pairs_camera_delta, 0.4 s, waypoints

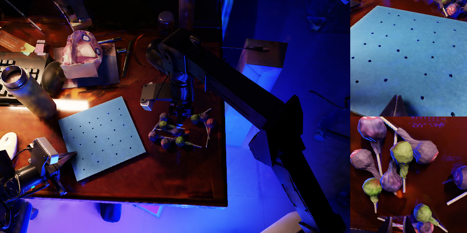R 19 -4 762, 1 57 82, 10 -82 56, 12. L -277 105 775, 70 -39 60, 66 67 -33, 0. Camera 766, 0 -41 -91

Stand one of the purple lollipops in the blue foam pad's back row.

R: position x=+0 y=+2 z=-4 rotation rx=-1.3 ry=-1.5 rz=-0.9 grip=+1 | L: position x=-2 y=+1 z=+4 rotation rx=-0.1 ry=-0.2 rz=-0.1
